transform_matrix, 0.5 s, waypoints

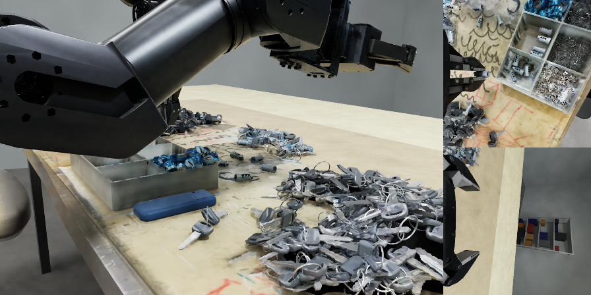R 566 -239 194, 95 11 -28, 12 -99 3, 107. L 369 117 77, 5 4 -100, -39 92 1, 12. Camera 6 -637 226, 54 81 -25, 83 -55 1
right matrix: 0.272 0.125 0.954 0.566 0.066 -0.992 0.111 -0.239 0.960 0.033 -0.278 0.194; gripper: 0.107
left matrix: -0.921 -0.387 0.050 0.369 -0.386 0.922 0.037 0.117 -0.060 0.015 -0.998 0.077; gripper: 0.012

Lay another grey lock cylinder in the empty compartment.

left matrix: -0.998 -0.070 0.005 0.301 -0.070 0.998 0.001 0.016 -0.005 0.001 -1.000 0.075; gripper: 0.000
